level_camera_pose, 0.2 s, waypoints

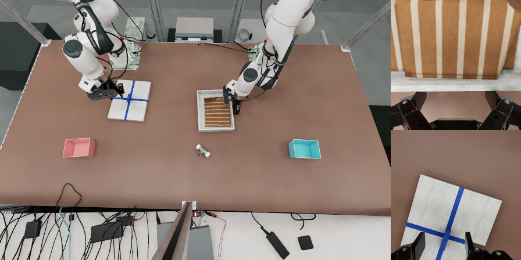R -442 831 471, 0 100 -1, -98 0 -22, 55. L 251 1014 497, -2 100 1, -4 -1 100, 88. Camera 1034, 0 95 31, 100 0 0
R389708368500600499402500478055 L563754374498600501496499600088

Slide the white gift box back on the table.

L556753375500600501497499600088
